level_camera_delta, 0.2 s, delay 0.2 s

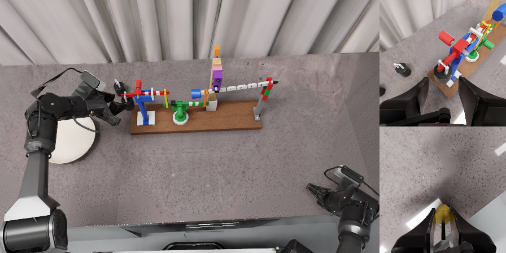R 413 833 165, 15 96 21, 81 0 -59, 20. L -219 676 417, 48 71 53, 74 0 -67, 45. Camera 852, 0 89 45, 100 0 0

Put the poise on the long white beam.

R500470500500500500480 L500500500500500500501
